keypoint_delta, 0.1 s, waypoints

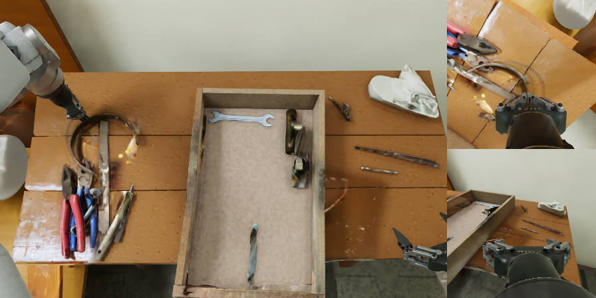R 390 824 199, -24 57 79, 96 0 29, 102. L -341 928 476, 17 99 2, -58 8 81, 5. Camera 943, 0 92 40, 100 0 0

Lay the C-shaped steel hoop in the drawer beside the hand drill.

L501482500502499496497500503
